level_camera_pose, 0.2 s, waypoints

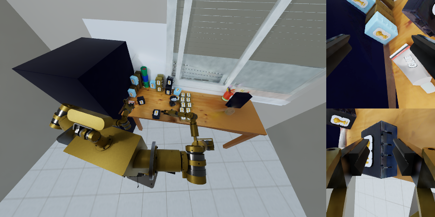R 6 943 633, -67 58 47, 63 77 -6, 34. L -401 855 746, -14 36 92, 62 76 -20, 80. Camera 1031, 0 80 59, 100 0 0
R501736408433558547563577494034 L400714436486536592562576480080

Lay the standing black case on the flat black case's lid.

R508733406432558545562578494075 L395709442478556580563571469082
